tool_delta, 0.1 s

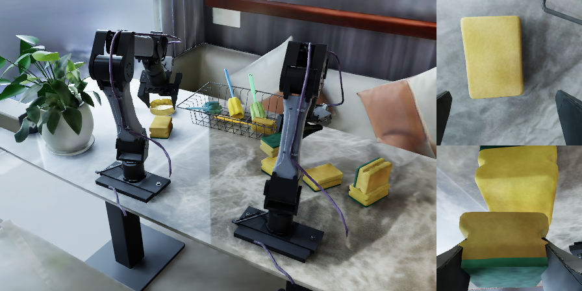R 204 667 1124, -21 97 -9, 54 4 -84, 51. L -196 639 1326, 9 87 49, 99 -2 -15, 87. Camera 757, 0 52 85, 100 0 0

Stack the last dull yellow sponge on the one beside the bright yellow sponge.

R506511519496497501493 L482492517503494497501
